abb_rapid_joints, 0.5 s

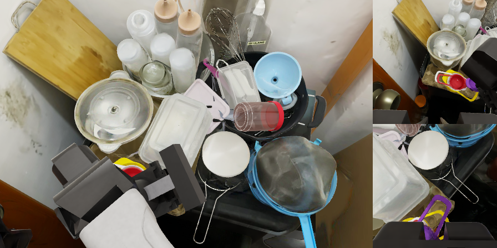R joints 60 110 100 -76 33 110, 246 113 194, 50 -22 -84, -71 -65 -26, 2. L joints 16 33 72 -76 1 1, 116 231 329, 78 20 -60, 25 -97 0, 18. Camera 125 -6 729, 48 15 -86, 28 -96 -1
T_ROB_R: MoveAbsJ [59.7,109.8,99.6,-75.6,32.8,110.3], vmax, fine, tool0;
T_ROB_R: g_MoveTo 1.9;
T_ROB_L: MoveAbsJ [16.2,32.5,71.5,-75.6,1.2,1.1], vmax, fine, tool0;
T_ROB_L: g_MoveTo 18.4;

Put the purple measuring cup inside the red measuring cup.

T_ROB_R: MoveAbsJ [61.9,121.3,110.6,-75.5,33.0,113.5], vmax, fine, tool0;
T_ROB_R: g_MoveTo 0.0;
T_ROB_L: g_MoveTo 18.3;
